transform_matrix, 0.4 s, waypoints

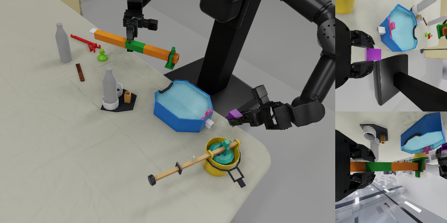R 402 -125 237, 64 77 -8, 8 5 100, 33. L 182 393 71, -10 -67 -73, -99 10 4, 42. Camera 989 687 865, -52 -46 -72, -75 65 13
right matrix: -0.766 0.076 0.638 0.402 0.642 0.045 0.765 -0.125 0.029 0.996 -0.083 0.237; gripper: 0.033
left matrix: -0.042 -0.994 -0.098 0.182 -0.734 0.097 -0.673 0.393 0.678 0.044 -0.734 0.071; gripper: 0.042

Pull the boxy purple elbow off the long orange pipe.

right matrix: -0.767 0.076 0.637 0.402 0.641 0.045 0.766 -0.125 0.030 0.996 -0.083 0.237; gripper: 0.000
left matrix: -0.050 -0.995 -0.090 0.193 -0.735 0.098 -0.671 0.399 0.676 0.032 -0.736 0.057; gripper: 0.000
